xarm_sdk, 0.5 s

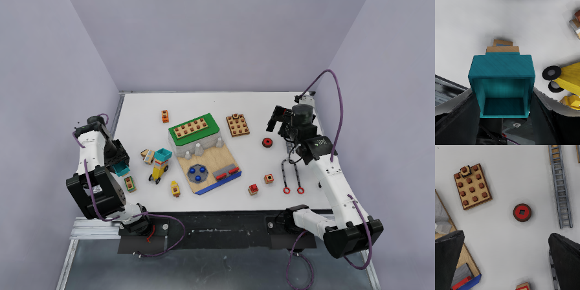R 321 -252 270, 86 -2 -50, -14 -97 -19, 90. L 219 408 117, 8 9 -99, 59 -81 -3, 52. Camera -173 14 950, 51 -2 -86, -1 -100 1
right.set_servo_cartesian([320.9, -251.7, 270.4, -159.2, -57.5, -25.9])
right.set_gripper_position(845)
left.set_servo_cartesian([219.2, 408.5, 116.8, -178.5, -6.6, 35.9])
left.set_gripper_position(486)

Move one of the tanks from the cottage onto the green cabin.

right.set_servo_cartesian([321.0, -251.7, 270.6, -159.1, -57.5, -25.9])
left.set_servo_cartesian([183.1, 392.9, 109.9, -179.9, -6.0, 28.1])
left.set_gripper_position(356)
